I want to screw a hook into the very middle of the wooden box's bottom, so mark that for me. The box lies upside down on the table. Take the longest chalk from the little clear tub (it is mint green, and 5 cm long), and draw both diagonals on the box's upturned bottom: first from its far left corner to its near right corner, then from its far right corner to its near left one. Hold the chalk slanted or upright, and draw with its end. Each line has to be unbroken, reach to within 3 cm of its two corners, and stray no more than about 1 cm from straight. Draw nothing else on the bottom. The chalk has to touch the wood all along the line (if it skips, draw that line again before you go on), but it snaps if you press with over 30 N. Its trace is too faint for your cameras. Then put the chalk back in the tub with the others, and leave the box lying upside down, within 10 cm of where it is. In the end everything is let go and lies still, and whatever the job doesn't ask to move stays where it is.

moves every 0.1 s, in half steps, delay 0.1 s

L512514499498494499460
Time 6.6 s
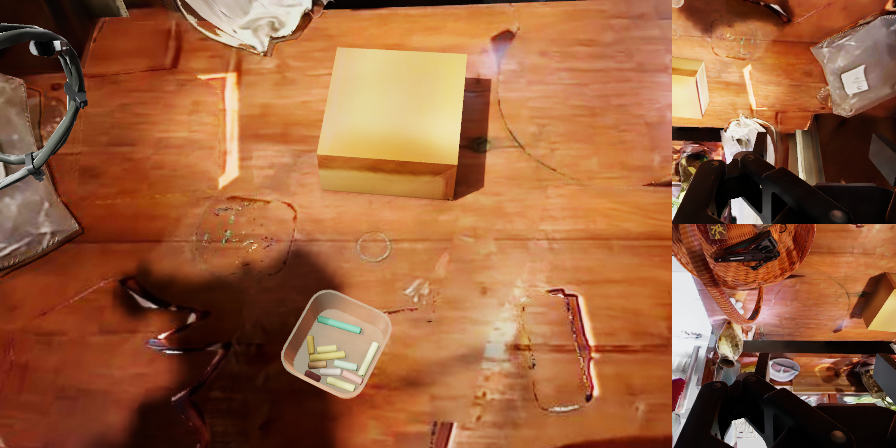C561 R586612333501587550400499503089e566572183 L418617340501589546400500502088e428570190

L524526498495488497460
L545546497492476494460
L561560497490468492460
L556556501492470494460
L556558503492468494460
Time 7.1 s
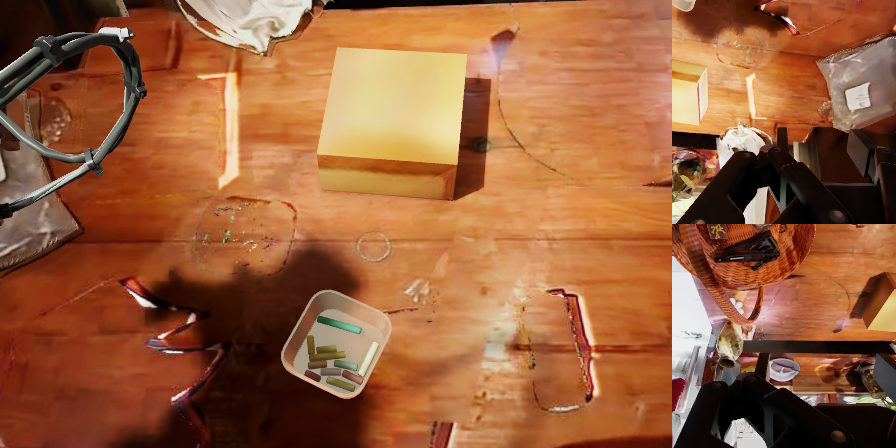C561 R586612333501587550400499503089e566572183 L426625338498591541400502491048e430569191

L557562505492464492468
L557560507492464492477
L559564506492464492487
L562568508491462490500
L560564508491464490500
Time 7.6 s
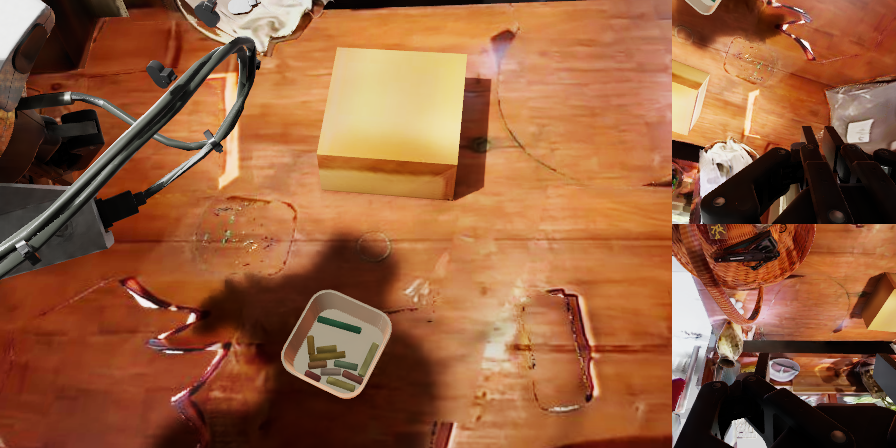C561 R586612333501587550400499503089e566572183 L435635337495594535404504473016e433566195

L564566507491464490500
L565568507491462490500
L565566507492464492500
L567568506492464492500
L570570508489462490500
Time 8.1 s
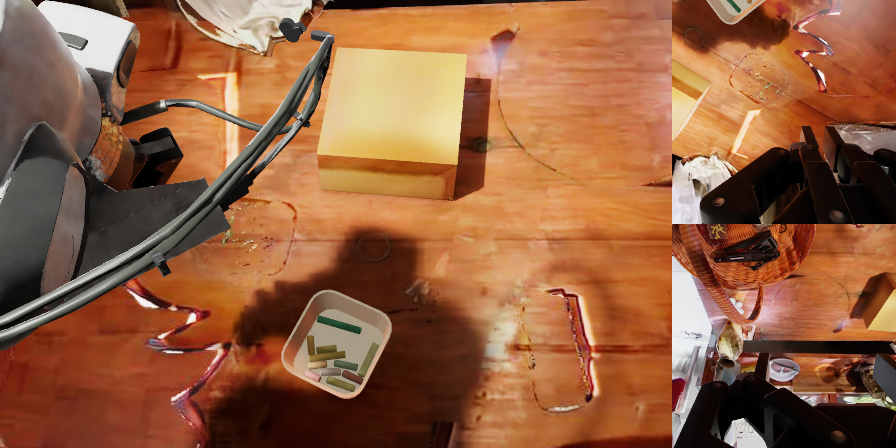C561 R586612333501587550400499503089e566572183 L446647336492596527412506453016e437560202

L568566508491464490500
L570566510489464490500
L573566511489464490500
L571560513489464490500
L575564512489462488500
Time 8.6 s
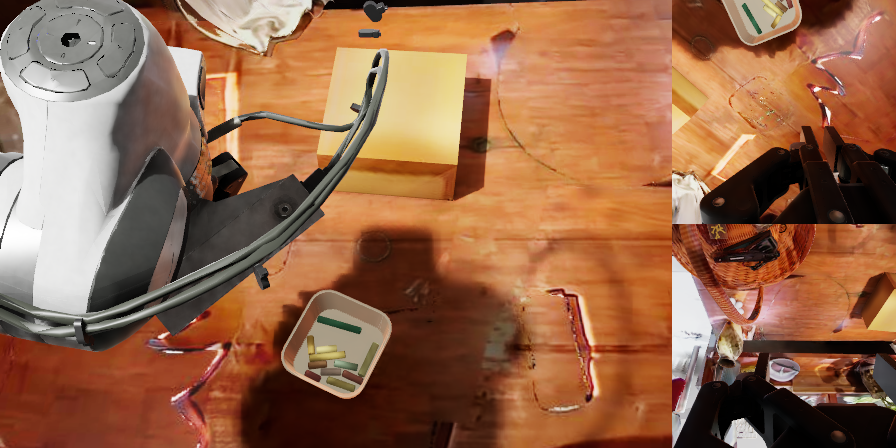C561 R586612333501587550400499503089e566572183 L458661334491598518425506434016e441554214

L578566514489460488500
L571560513489464488500
L571562513488460486500
L573562513486456485500
L571562511486452485500
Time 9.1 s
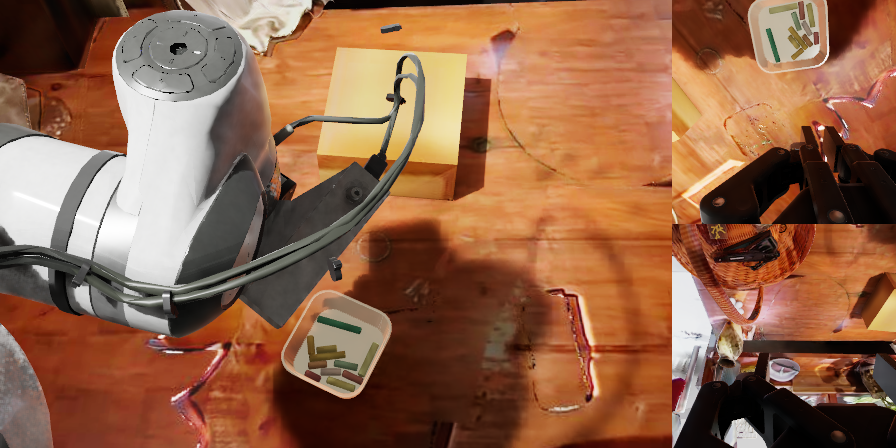C561 R586612333501587550400499503089e566572183 L469673333493599509443504418016e444548229

L569560512484450485500
L569566512486458487500
L573574513491468488500
L565566513493478489500
L556566511496486493500
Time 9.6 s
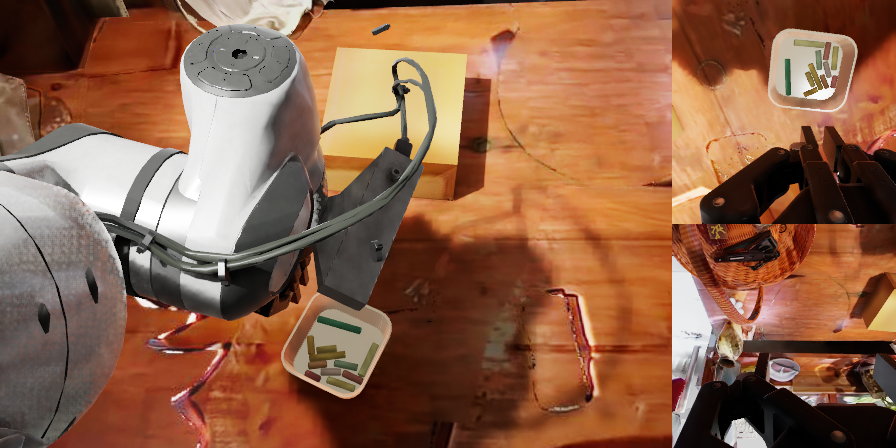C561 R586612333501587550400499503089e566572183 L479685333498600501463500407016e445546247

L548558513499492494500
L543554514499494496500
L538546513499496496500
L536538512501496494500
L532526513501496494500
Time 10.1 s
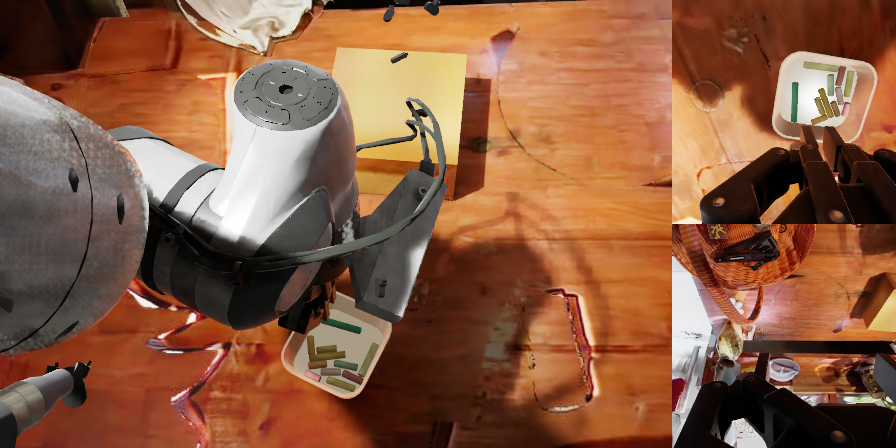C561 R586612333501587550400499503089e566572183 L483694333498600500465499406016e443546262

L525520510501496496500
L521518511
L517516512
L515518513
L514518513
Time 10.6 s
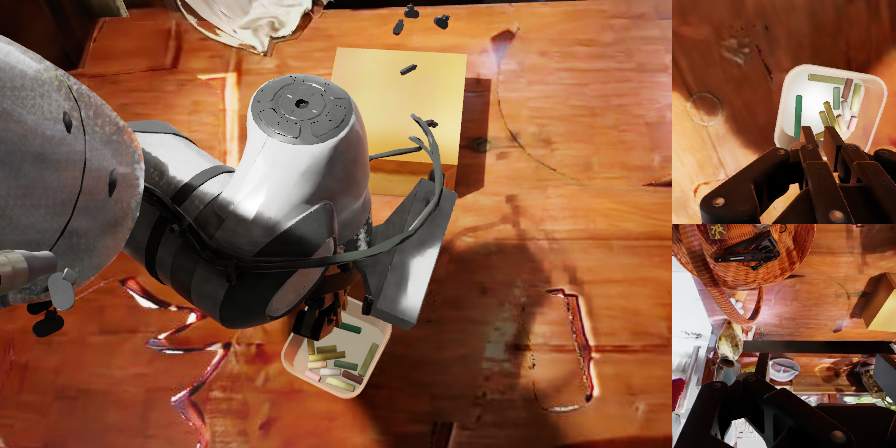C561 R586612333501587550400499503089e566572183 L485698333498600499466498406016e440547271

L512516514
L513510511
L513504511
L513500511
L511498512
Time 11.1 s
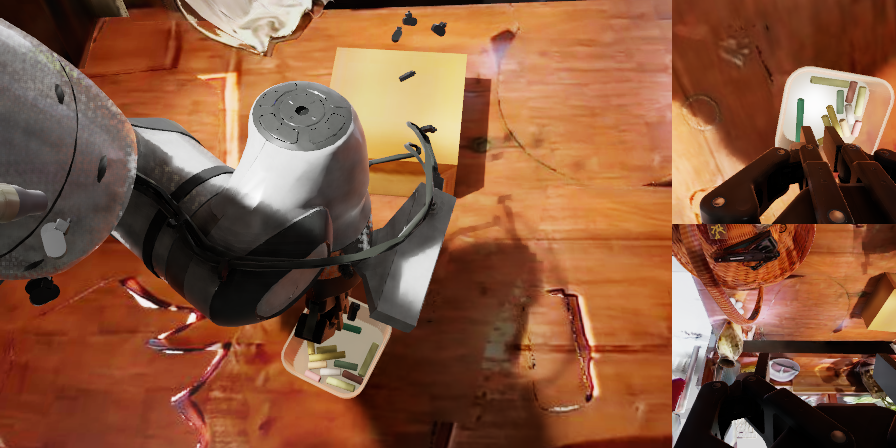C561 R586612333501587550400499503089e566572183 L486701333499600498466498406016e438548275

L511498512
L508498508
L507500504
L504500501
hold
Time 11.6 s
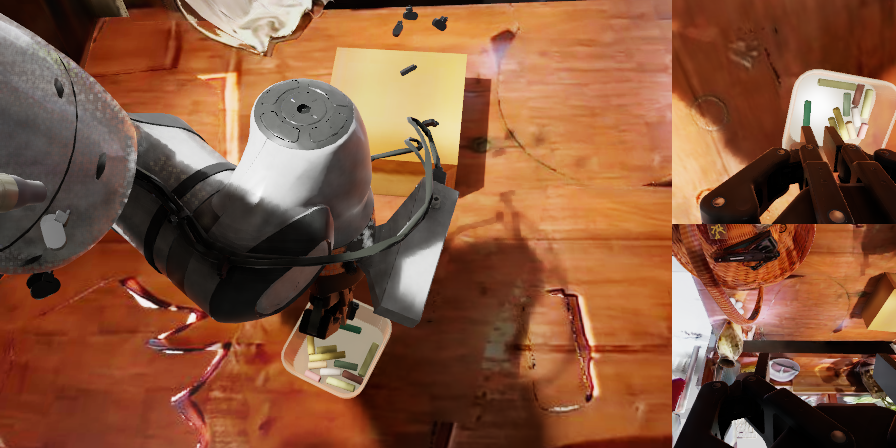C561 R586612333501587550400499503089e566572183 L487700334500600500467500406016e438548276

hold
hold
hold
L498514500
L498528500
L500542500
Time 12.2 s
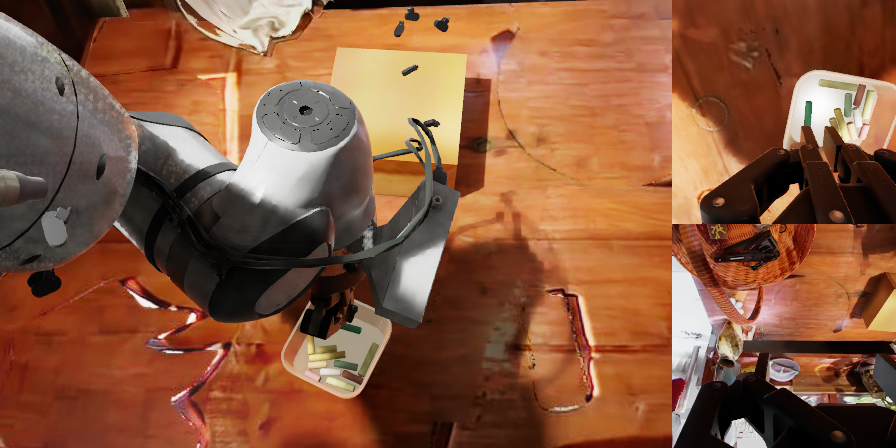C561 R586612333501587550400499503089e566572183 L486701335499600501467501406016e438549278

L503546497
L505544497497496497500
L506536499
L506528501
L505524503
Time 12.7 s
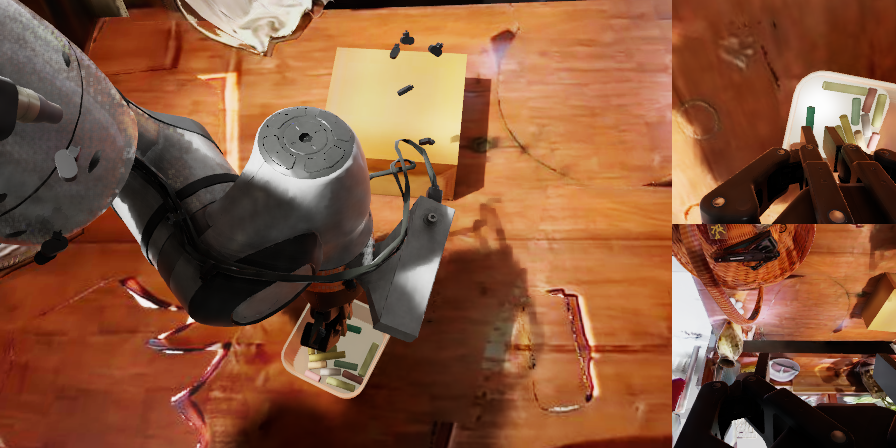C561 R586612333501587550400499503089e566572183 L486708334500600500468500405016e436552285

L505520503
L503520503
L503518503
L503512503
L503506503
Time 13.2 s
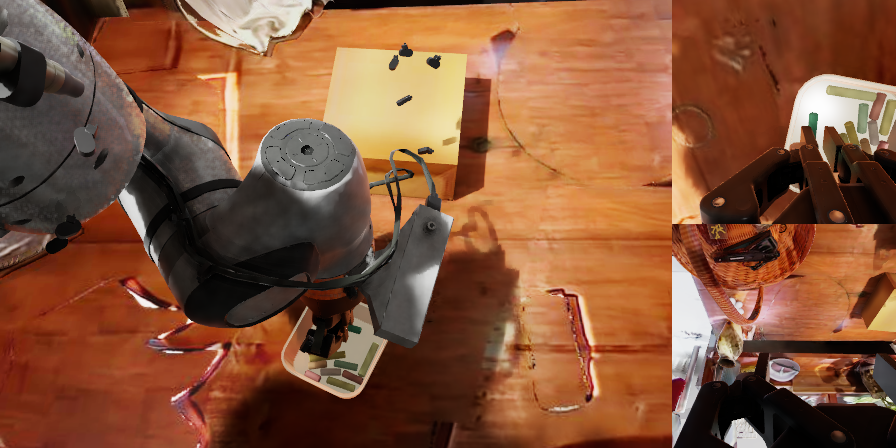C561 R586612333501587550400499503089e566572183 L486712334500600500468500405016e437554290

L503500505
L503498505
L503498503
hold
hold
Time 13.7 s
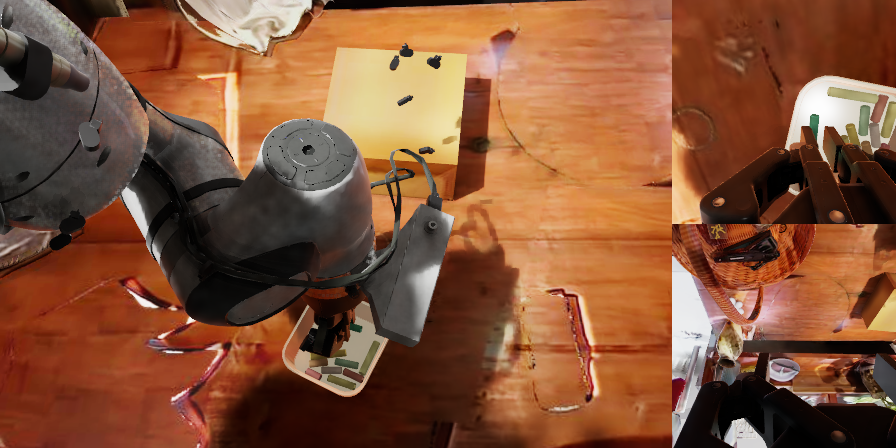C561 R586612333501587550400499503089e566572183 L487712334500600500468500405016e437555291

hold
hold
L500502500
L500504500
L500504500
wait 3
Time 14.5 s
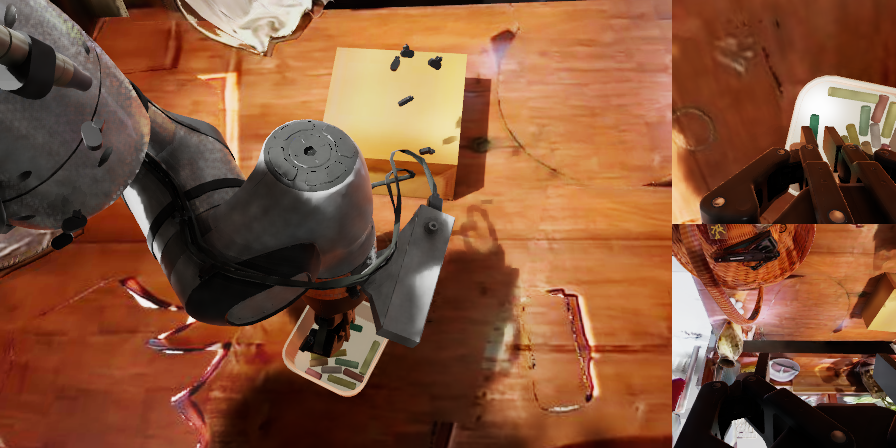C561 R586612333501587550400499503089e566572183 L487713334500600500468500405016e437555291

L500502500500498500483
L500502500500498500483
L500502500498500500486
L500502500498500500493
L500502498498500500493
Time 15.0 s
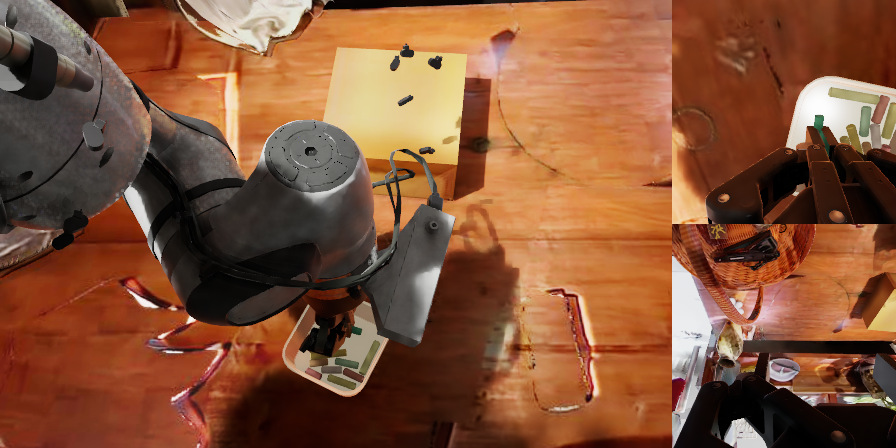C561 R586612333501587550400499503089e566572183 L487713335500600500469500405007e437555290

L500502498498500500493
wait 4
L500482498
L500462498
L498428499500506502493
L488398501504514507493
L476374502508528517493
L463364499514540525493
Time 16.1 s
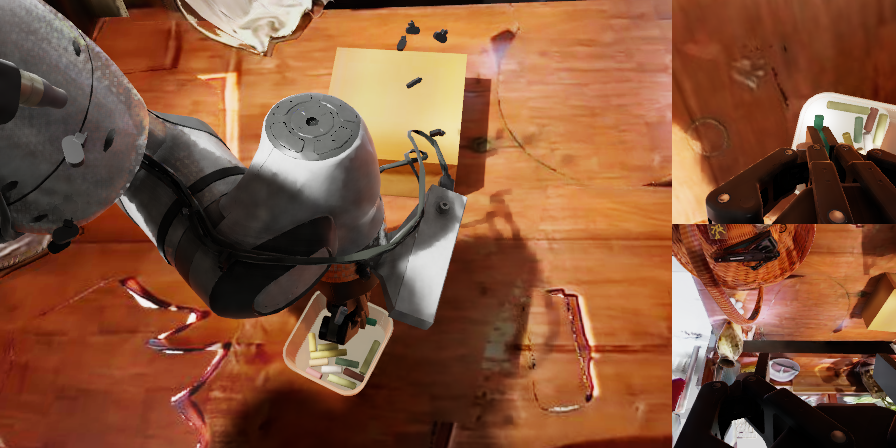C561 R586612333501587550400499503089e566572183 L492703335504600497466499406007e438552282

L458370514518546531493
L457378533519550535493
L459404553521548534493
L469426567522546532493
L476452578520542530493
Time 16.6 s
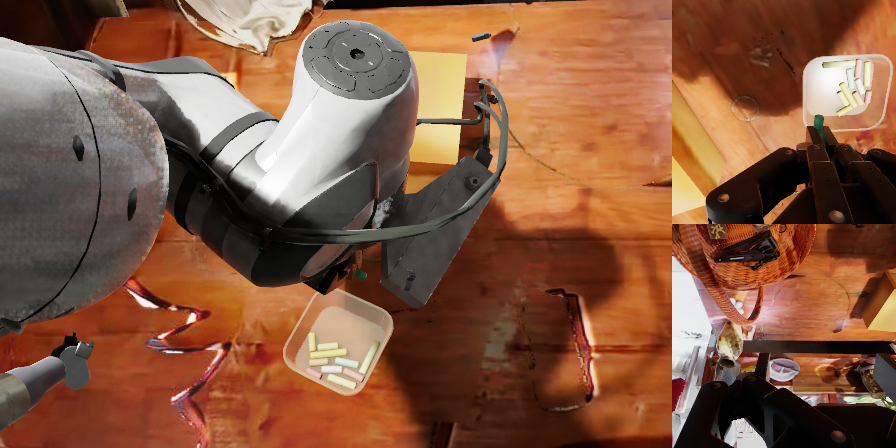C561 R586612333501587550400499503089e566572183 L489684343489599511441502419007e443546263

L478468586517540529493
L482480577513530521493
L490488579511526518493
L494490584511524518493
L497490581511522518493
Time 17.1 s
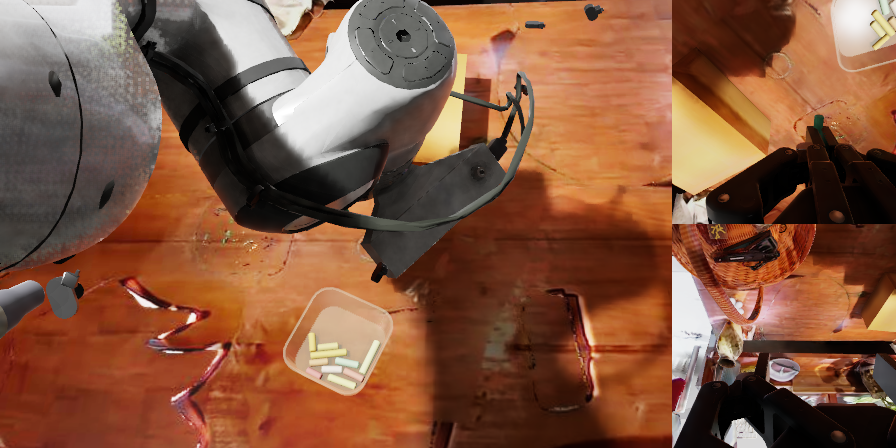C561 R586612333501587550400499503089e566572183 L487679358480595526424501436007e441547268

L499490587513524518493
L498492593513526519493
L496494583513522518493
L499496587514522517493
L502496590519524518493
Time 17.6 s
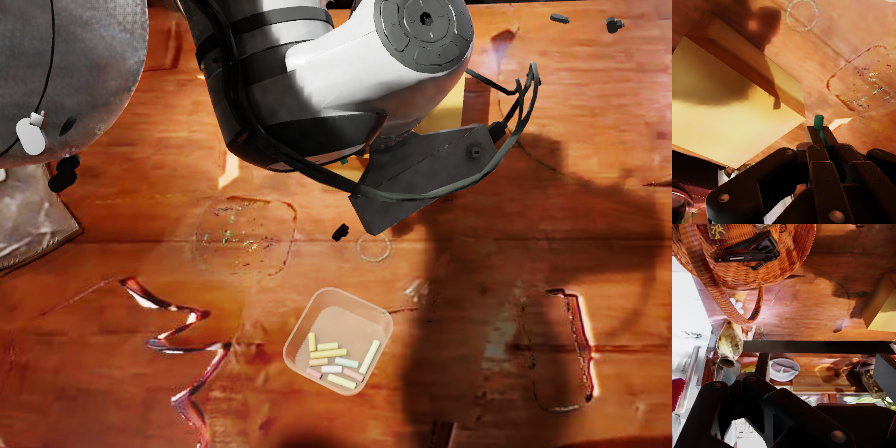C561 R586612333501587550400499503089e566572183 L487677374476590538414498449007e437550280

L503496578518520516493
L503496582524520513493
L505496587530520511493
L504494573527516510493
L507498579531518507493
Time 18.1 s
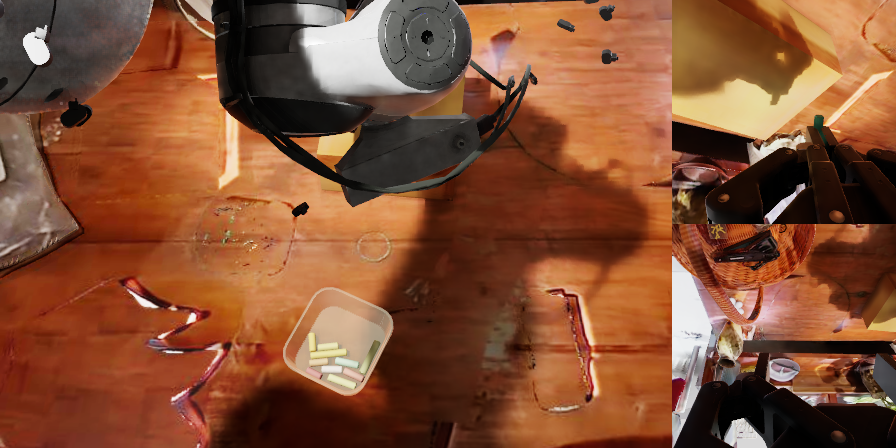C561 R586612333501587550400499503089e566572183 L487677389476581554407498462007e435554289

L509498586534520506493
L509496570528516505493
L512500573530518505493
L512498582534522506493
L510498584541526507493
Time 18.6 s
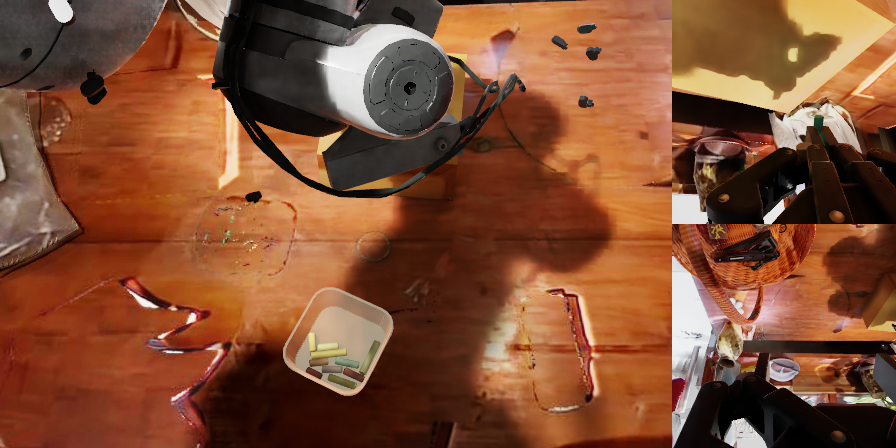C561 R586612333501587550400499503089e566572183 L487678402480570569404499473007e435558296

L509502578543526506493
L508510566532518505493
L509512555523512503493
L512510549517506502493
L510504543513504501493
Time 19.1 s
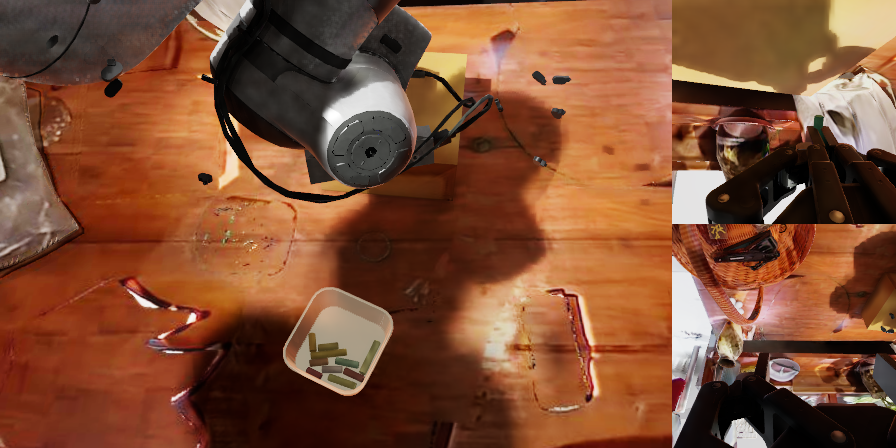C561 R586612333501587550400499503089e566572183 L488682414489554583401500487007e434565305

L508498533510502500493
L506498525508502500493
L504498517508500500493
L503500514506500501493
L505502511506500499493
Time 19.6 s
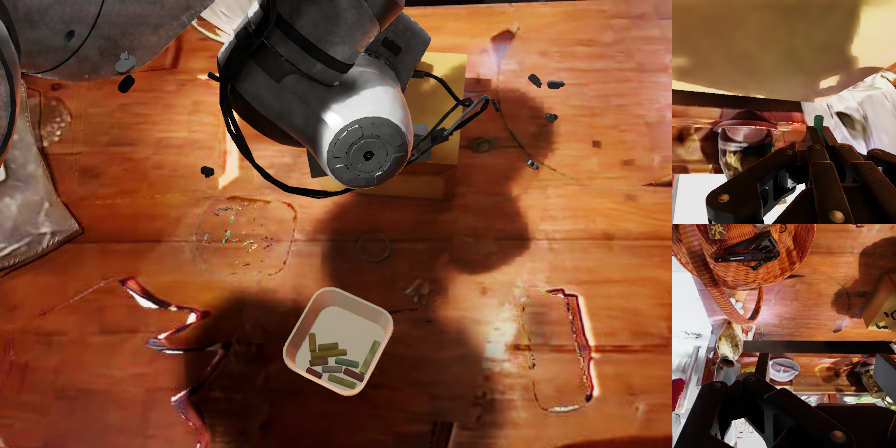C561 R586612333501587550400499503089e566572183 L488686418490552585401499488007e434569309

L505502511
L503498512506498499493
L502492510506498501493
L502486510506500501493
L504482507506500501493
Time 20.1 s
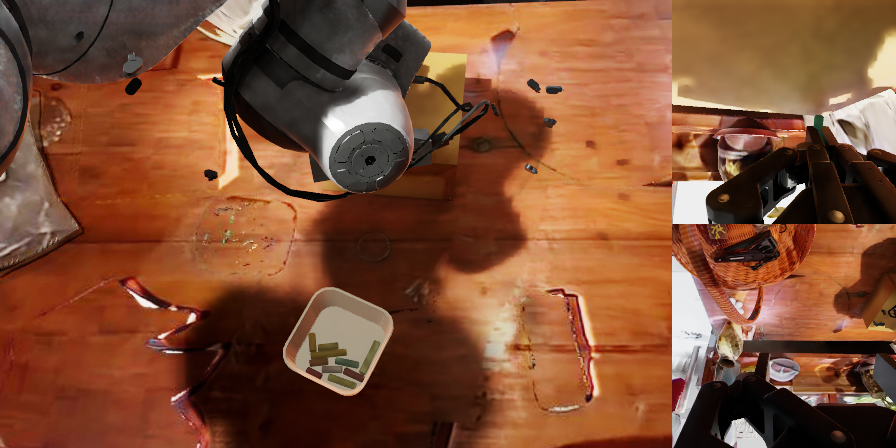C561 R586612333501587550400499503089e566572183 L489688418490553584401500488007e435571310

L502480508506500501493
L501480506506500501493
L501482504
L500486502
L498490500
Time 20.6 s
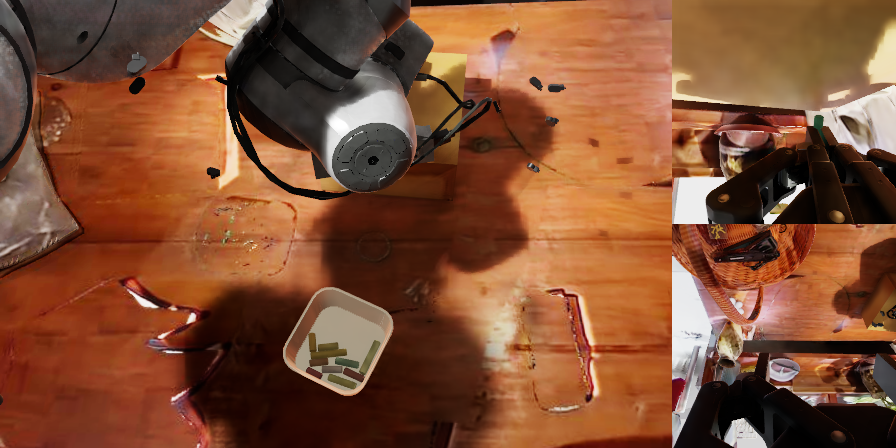C561 R586612333501587550400499503089e566572183 L489687420490551586401500488007e435571310

L498490499
L497492497
L497494497
L497498495
L497502495
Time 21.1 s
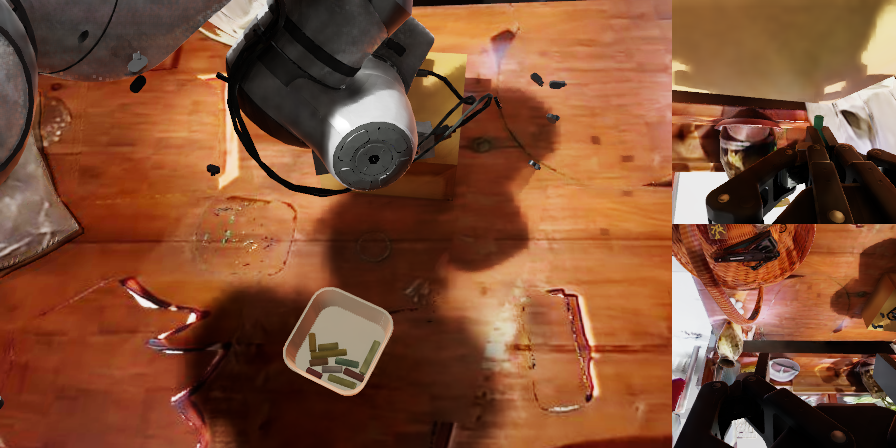C561 R586612333501587550400499503089e566572183 L489686420490550586401500488007e435570310

L498504492
L499504494
L499502496
hold
hold
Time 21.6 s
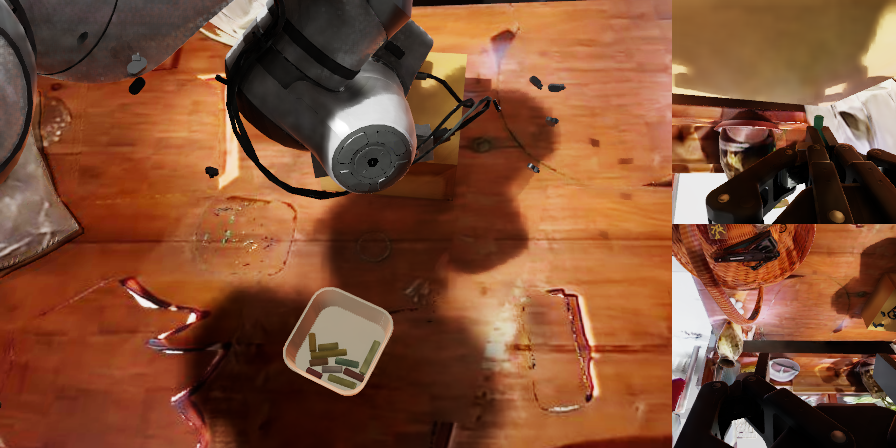C561 R586612333501587550400499503089e566572183 L489686419490550586401500488007e435570310

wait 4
L500506498
L499512496
L499518496
L501522496
L501524498
L504526499
L506528499
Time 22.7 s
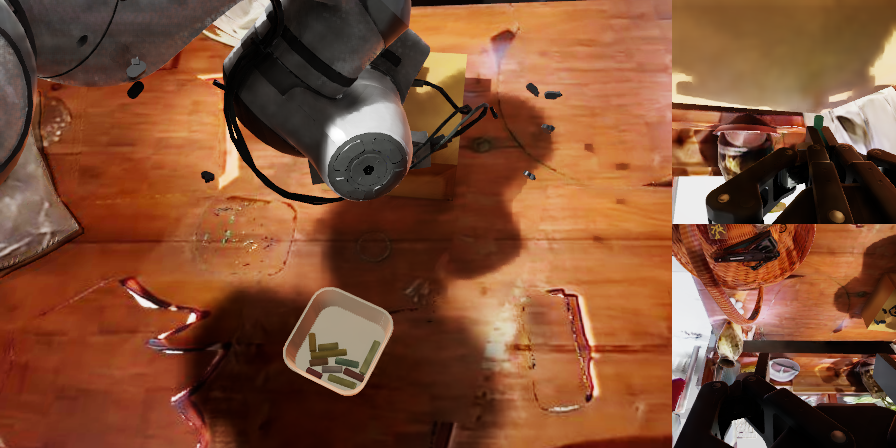C561 R586612333501587550400499503089e566572183 L488688418490551586401500488007e435570310

L508530498
L510530498
L513532493
L518532487
L520532483
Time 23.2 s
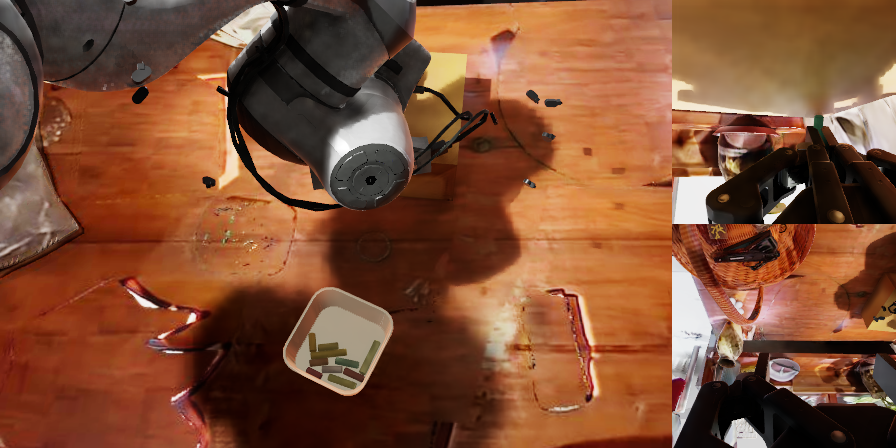C561 R586612333501587550400499503089e566572183 L488689417490549587401500488007e436570310

L522532480
L523530476
L522530474
L523530470
L523530468493500498493
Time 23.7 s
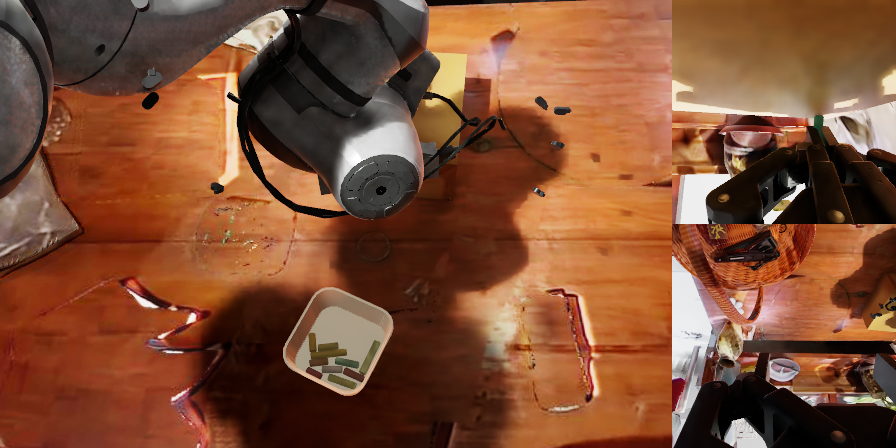C561 R586612333501587550400499503089e566572183 L491689416490548587401500489007e437570310

L522530464493498498493
L522530464493498498493
L522530462494498499493
L522530462494498499493
L519530460492498500493
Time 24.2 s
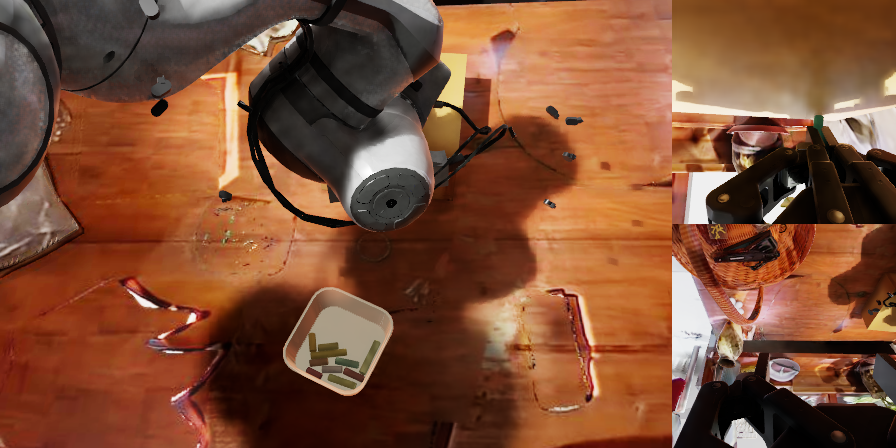C561 R586612333501587550400499503089e566572183 L493689414491547588401500489007e439570309

L519530460491496498493
L517530461491496498493
L517530461491496498493
L517530461492498500493
L519530460492498500493
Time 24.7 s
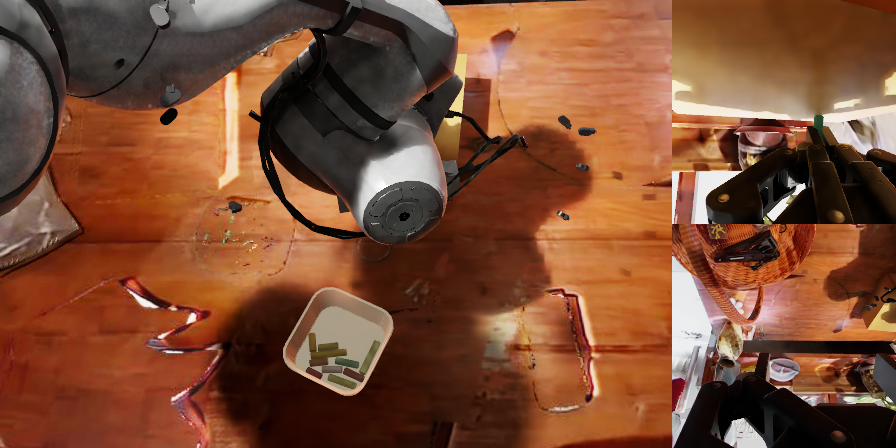C561 R586612333501587550400499503089e566572183 L496689410491547588401500489007e440569308

L519530460492498500493
L519530460492496500493
L517530461491496498493
L517530461491496498493
L517530459491496498493
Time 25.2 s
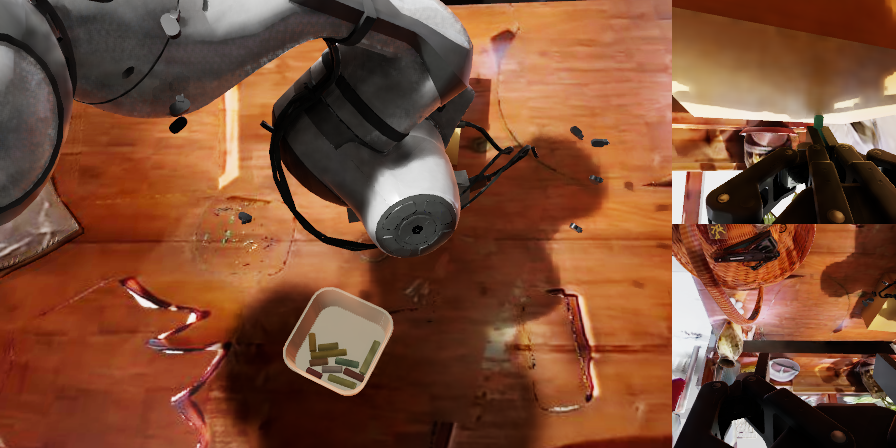C561 R586612333501587550400499503089e566572183 L499689407491547588401500489007e441568308

L517530459492496500493
L519530458492498500493
L519530458492498500493
L519530460492498500493
L517530461492496500493
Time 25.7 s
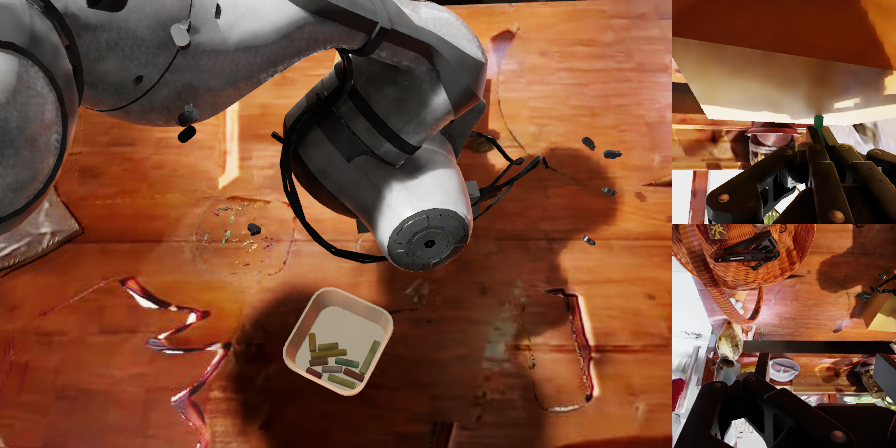C561 R586612333501587550400499503089e566572183 L501689404491547588401500490007e442568307

L517530461492496500493
L517530459491496498493
L519530458491498498493
L519530458491498498493
L517530459492498500493
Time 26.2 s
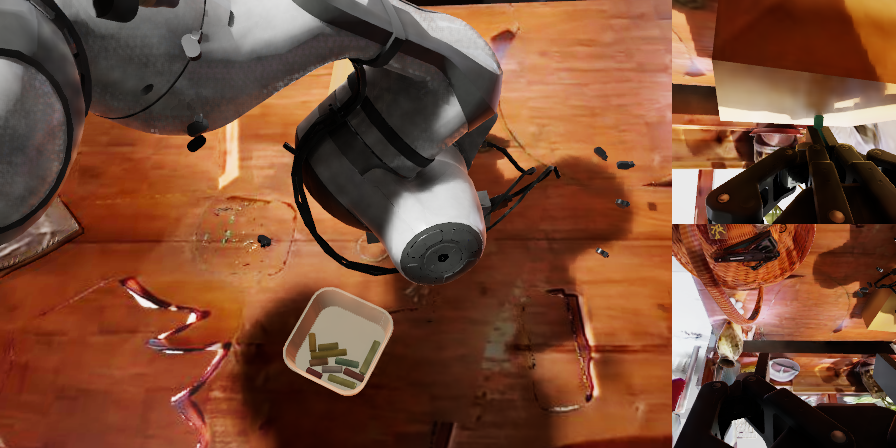C561 R586612333501587550400499503089e566572183 L503689401491547588401500489007e444567306

L517530459492496500493
L517530459492496500493
L519530458492496500493e501512512
L519530460492496500493e499512513
L517530461492496500493
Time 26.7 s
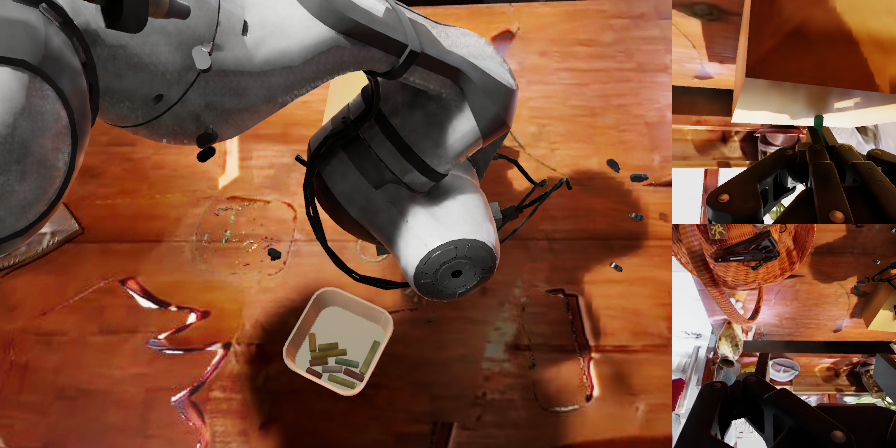C561 R586612333501587550400499503089e566572183 L506689397491547588401500489007e445567305

L516530465491496498493
L515530468491496498493
L515530468492496500493
L516530465492496500493
L518530465492496500493
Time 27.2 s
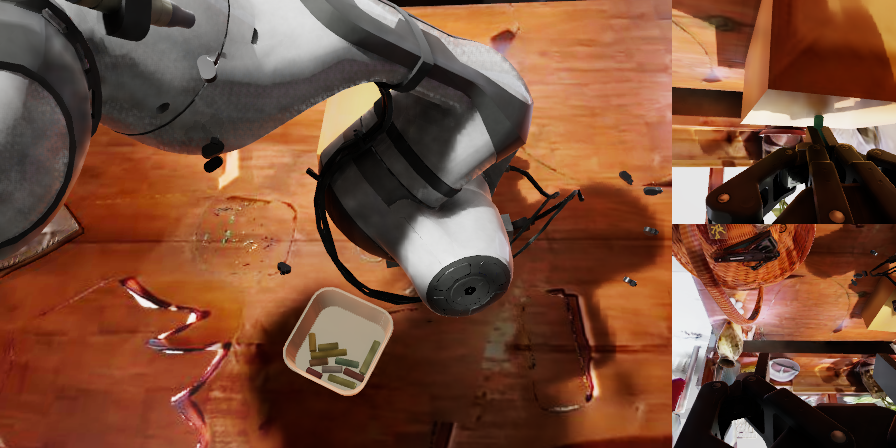C561 R586612333501587550400499503089e566572183 L508689393491547588401500489007e445567305

L518530463492498500493
L520530462492498500493
L518530463492496500493
L520530462492496500493
L520530462491496498493
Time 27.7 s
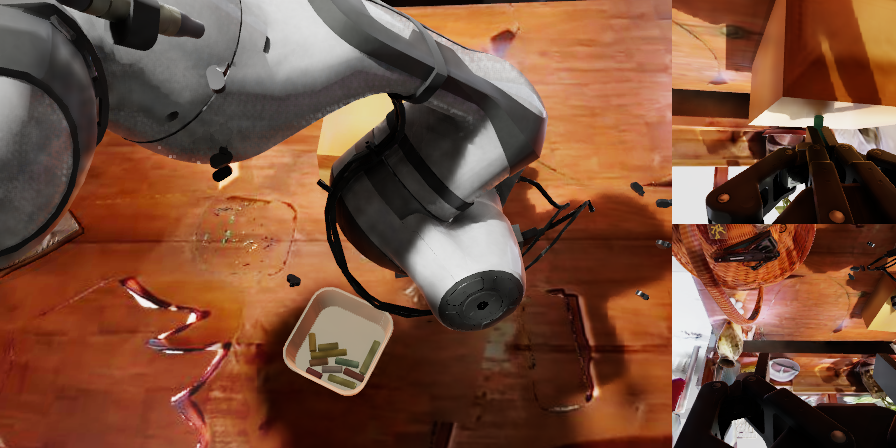C561 R586612333501587550400499503089e566572183 L511689390491547588401500489007e446567304

L520530462491496498493
L518530463492496500493
L518530463490496500493
L520530462490498500493
L520530462492498500493
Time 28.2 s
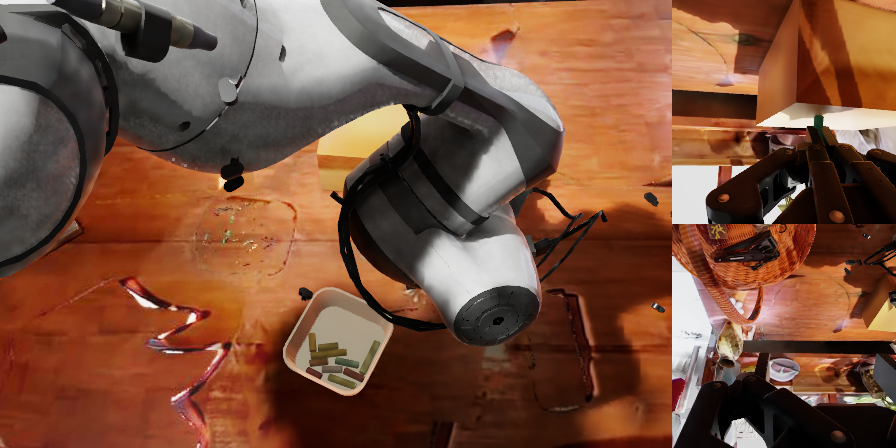C561 R586612333501587550400499503089e566572183 L513689387491547588401501489007e448566304

L517530461492498500493
L517530461492496500493
L519530460490496500493
L519530460490496500493e500516518
L519530460490496500493e500518518
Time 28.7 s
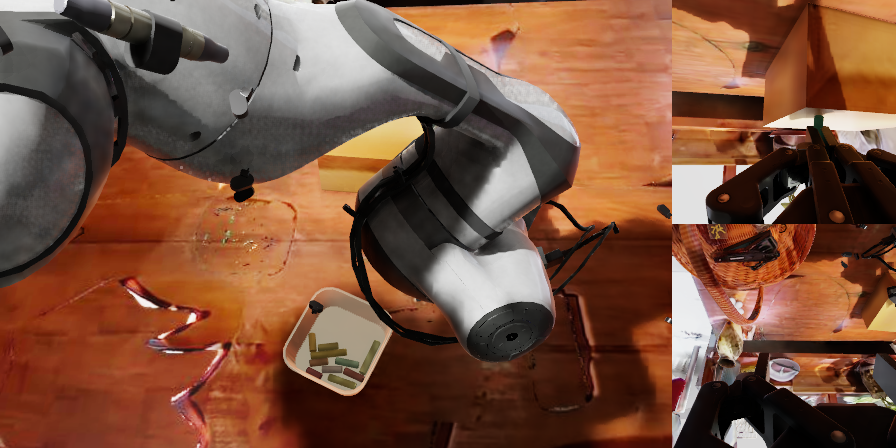C561 R586612333501587550400499503089e566572183 L516689384491547588401501489007e449566303

L518530463492498500493
L512510472492496500493
L507490480492496500493
L506456501492496500493
L505422521492496502493
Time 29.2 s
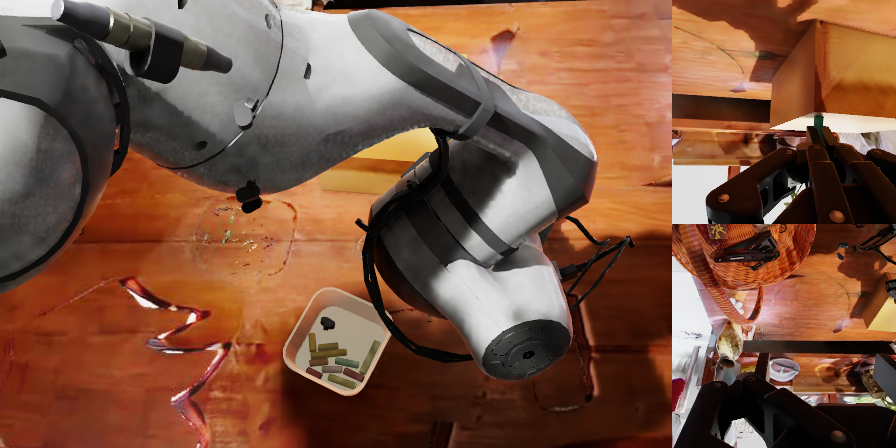C561 R586612333501587550400499503089e566572183 L518688379491548587401502489007e449565302

L507430554493498504493
L515450577493500504493
L520480592492502502493
L517506568490502502493
L520520575488502503493
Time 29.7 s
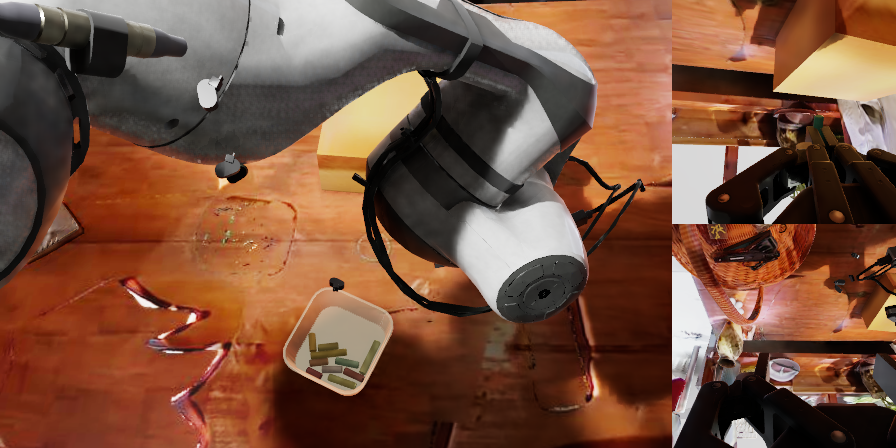C561 R586612333501587550400499503089e566572183 L519676389489546588401501487007e447563300

L527528584488504503493
L532528597490504500493
L530528581490504500493
L529536577490504500493
L527540569492504502493
